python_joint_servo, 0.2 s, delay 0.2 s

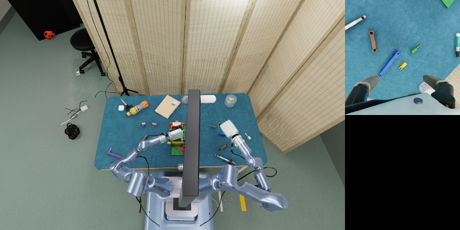R joints -23 -81 91 -124 103 13 119, 367 -303 271, 33 -4 -94, 80 55 25, 71, tips -5 52 135, -4 141 143, -12 86 85, -30 86 81, -49 91 78. L joints -25 -104 -62 -94 54 -22 160, 430 23 177, 86 -1 -51, -2 -100 -1, 65, tips -8 55 136, -8 139 145, 5 86 85, 23 87 81, 41 93 78. Camera -154 43 1403, 49 1 -87, -1 -100 -1
right.servo_j([-0.400, -1.408, 1.582, -2.171, 1.806, 0.227, 2.071])
right.gripper.move(0.071)
right.move_thumb(-0.005, 0.052, 0.135)
right.move_index(-0.004, 0.141, 0.143)
right.move_middle(-0.012, 0.086, 0.085)
right.move_ring(-0.030, 0.086, 0.081)
right.move_little(-0.049, 0.091, 0.078)
left.servo_j([-0.433, -1.810, -1.084, -1.634, 0.943, -0.385, 2.792])
left.gripper.move(0.065)
left.move_thumb(-0.008, 0.055, 0.136)
left.move_index(-0.008, 0.139, 0.145)
left.move_middle(0.005, 0.086, 0.085)
left.move_ring(0.023, 0.087, 0.081)
left.move_little(0.041, 0.093, 0.078)

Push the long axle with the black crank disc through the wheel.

right.gripper.move(0.076)
right.move_thumb(-0.005, 0.053, 0.135)
right.move_index(-0.004, 0.140, 0.143)
left.servo_j([-0.419, -1.846, -1.092, -1.601, 0.943, -0.413, 2.829])
left.gripper.move(0.021)
